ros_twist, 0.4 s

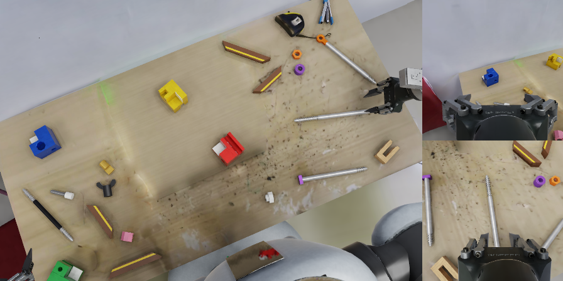R 291 -504 100, 20 30 -93, 90 -43 5, 39. L 304 462 268, 76 -30 -58, -37 -93 0, 102. Camera 145 41 1239, 20 -9 -98, -42 -91 0

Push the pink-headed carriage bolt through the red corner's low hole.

right_twist: {linear: {x: -0.004, y: -0.009, z: -0.040}, angular: {x: -0.10, y: 0.11, z: 0.16}}
right_gripper: {position: 0.039}
left_twist: {linear: {x: 0.000, y: 0.000, z: 0.000}, angular: {x: 0.00, y: 0.00, z: 0.00}}
left_gripper: {position: 0.102}
